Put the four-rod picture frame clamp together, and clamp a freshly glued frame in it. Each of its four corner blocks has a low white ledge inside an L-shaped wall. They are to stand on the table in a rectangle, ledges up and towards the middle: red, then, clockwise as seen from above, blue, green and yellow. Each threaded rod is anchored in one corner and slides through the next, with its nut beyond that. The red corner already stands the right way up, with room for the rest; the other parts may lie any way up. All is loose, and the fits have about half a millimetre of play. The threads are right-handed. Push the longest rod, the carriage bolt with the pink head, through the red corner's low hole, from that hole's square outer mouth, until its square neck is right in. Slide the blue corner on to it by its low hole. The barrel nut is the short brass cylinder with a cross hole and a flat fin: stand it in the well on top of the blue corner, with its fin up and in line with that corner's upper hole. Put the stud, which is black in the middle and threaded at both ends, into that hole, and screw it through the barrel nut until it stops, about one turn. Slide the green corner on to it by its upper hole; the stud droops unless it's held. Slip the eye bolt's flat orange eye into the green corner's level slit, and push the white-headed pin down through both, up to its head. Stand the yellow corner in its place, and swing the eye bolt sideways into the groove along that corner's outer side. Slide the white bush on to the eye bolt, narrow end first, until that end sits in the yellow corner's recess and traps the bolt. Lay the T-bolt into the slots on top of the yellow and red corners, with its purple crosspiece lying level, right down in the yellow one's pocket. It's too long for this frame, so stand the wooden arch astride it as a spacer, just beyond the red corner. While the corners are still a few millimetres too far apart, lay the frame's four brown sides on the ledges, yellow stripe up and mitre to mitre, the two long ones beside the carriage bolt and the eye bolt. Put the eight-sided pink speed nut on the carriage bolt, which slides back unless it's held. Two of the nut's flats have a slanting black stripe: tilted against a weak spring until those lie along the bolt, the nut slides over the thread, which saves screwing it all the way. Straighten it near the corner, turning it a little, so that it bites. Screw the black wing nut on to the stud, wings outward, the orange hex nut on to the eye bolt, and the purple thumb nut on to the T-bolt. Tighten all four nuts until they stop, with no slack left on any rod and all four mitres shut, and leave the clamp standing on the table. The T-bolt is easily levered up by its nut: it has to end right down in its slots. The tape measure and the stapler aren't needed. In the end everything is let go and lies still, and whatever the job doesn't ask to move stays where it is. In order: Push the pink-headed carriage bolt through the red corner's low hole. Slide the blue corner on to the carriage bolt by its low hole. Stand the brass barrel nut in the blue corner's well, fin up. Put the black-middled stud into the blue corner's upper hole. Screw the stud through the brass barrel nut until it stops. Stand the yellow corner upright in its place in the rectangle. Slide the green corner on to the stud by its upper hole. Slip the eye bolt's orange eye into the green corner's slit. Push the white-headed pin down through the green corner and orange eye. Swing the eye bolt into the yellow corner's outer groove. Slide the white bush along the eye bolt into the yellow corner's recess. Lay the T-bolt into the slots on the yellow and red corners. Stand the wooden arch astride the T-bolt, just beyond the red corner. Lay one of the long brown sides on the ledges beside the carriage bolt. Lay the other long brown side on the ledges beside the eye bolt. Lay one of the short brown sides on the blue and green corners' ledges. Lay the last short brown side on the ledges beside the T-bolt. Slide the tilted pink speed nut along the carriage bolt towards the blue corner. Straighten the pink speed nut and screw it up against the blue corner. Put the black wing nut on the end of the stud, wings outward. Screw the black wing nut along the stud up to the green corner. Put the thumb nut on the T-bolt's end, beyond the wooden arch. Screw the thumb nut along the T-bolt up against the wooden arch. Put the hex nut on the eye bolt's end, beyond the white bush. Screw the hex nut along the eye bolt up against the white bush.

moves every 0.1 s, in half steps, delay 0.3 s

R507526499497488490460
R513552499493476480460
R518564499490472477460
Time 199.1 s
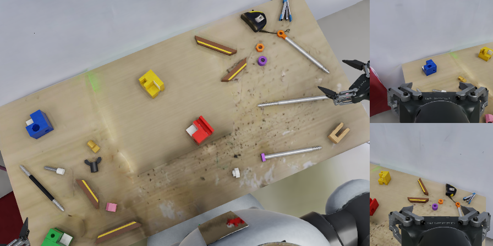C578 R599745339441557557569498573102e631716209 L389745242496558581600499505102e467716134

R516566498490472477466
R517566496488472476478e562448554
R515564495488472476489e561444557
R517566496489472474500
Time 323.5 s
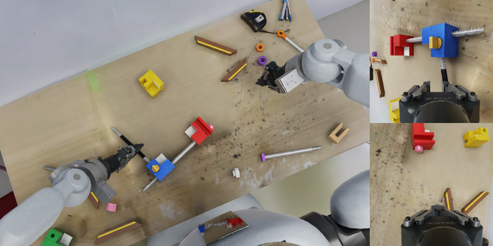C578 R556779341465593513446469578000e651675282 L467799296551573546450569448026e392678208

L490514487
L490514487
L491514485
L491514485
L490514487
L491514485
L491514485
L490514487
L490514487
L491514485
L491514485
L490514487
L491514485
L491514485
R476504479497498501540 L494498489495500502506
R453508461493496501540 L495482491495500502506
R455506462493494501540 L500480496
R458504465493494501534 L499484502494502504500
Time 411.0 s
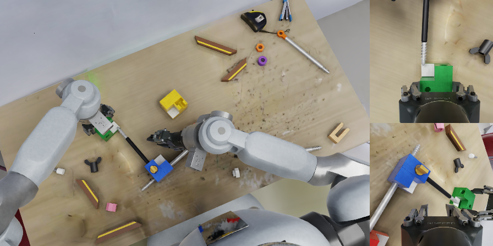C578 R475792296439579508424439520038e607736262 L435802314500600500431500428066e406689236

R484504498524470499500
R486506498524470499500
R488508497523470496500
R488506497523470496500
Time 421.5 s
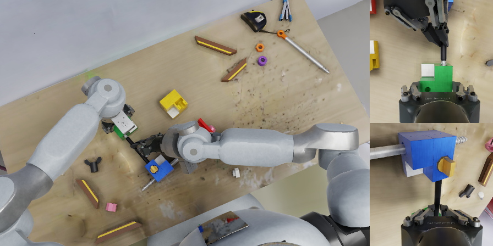C578 R458802295434574510435451442012e597731282 L450802315499600500426499433066e410691241

L507502492
L508502490
L511502489e496490500
L508502490e495490502
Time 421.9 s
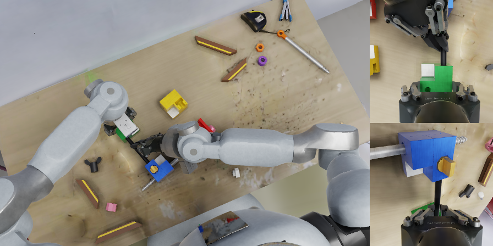C578 R458802295434574510435451442012e597731282 L451802313499600500426499433066e410691241

L508502490
L508502490
L507502492
L504502495
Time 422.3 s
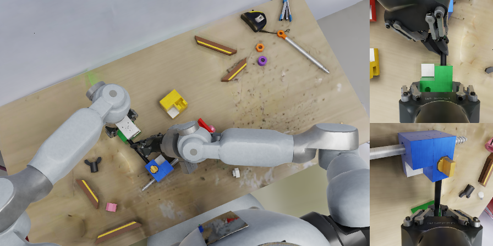C578 R458802295434574510435451442012e597731282 L452802312498600500425499433066e409690241

L503502497
L503502497
L503502497
L503502497
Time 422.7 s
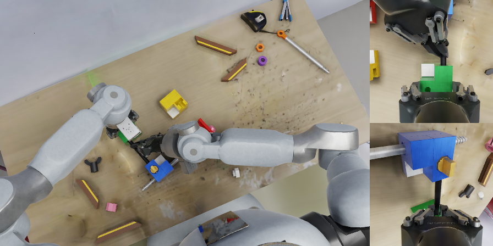C578 R458802295434574510435451442012e597731282 L453802311498600500425499433066e409690241

L503502497
L503502497
hold
R500500500500500500514
R500500500500500500514
R500500500500500500511
R504506500 L493496506
R506508500 L493496506
R506508500 L493496506
R506508500 L494496504
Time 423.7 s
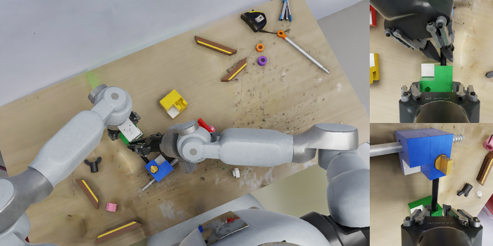C578 R458801295433574510436450442025e597731282 L454803310499600500425499434066e409691241

R506508500 L494496504
R504506500 L496498505
R514480493 L496498505
R525456486 L497498503
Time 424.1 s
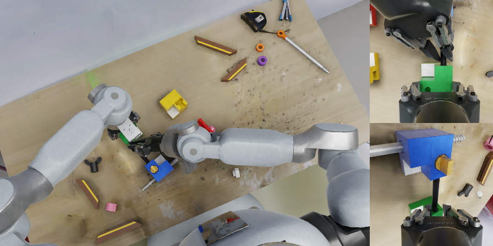C578 R458801296433574510436450442025e598731282 L454803310499600500425499434066e409690241

R534442479 L497498503
R542446476 L497498503
R545452475 L497498503
R546452478 L497498503
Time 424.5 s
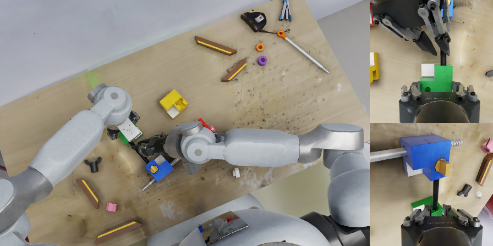C578 R462796294435575511435451442025e601730282 L454803310499600500425499434066e409690241

R550452479 L497498503
R552452478 L497498503
R532466485 L498498504
R536478502500500500513 L499498502
